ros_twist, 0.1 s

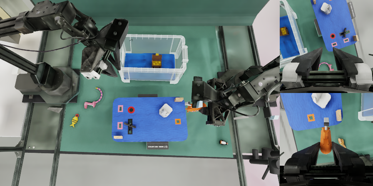R -153 -188 248, 3 27 -96, 99 -12 0, 26. L -76 108 384, -25 -46 -85, -95 27 13, 23. Camera -302 24 873, 30 2 -95, 2 -100 -1

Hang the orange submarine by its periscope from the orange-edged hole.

right_twist: {linear: {x: -0.047, y: -0.066, z: -0.102}, angular: {x: -0.38, y: 0.03, z: 0.23}}
right_gripper: {position: 0.000}
left_twist: {linear: {x: 0.020, y: 0.138, z: -0.031}, angular: {x: 0.03, y: -0.08, z: 0.22}}
left_gripper: {position: 0.023}
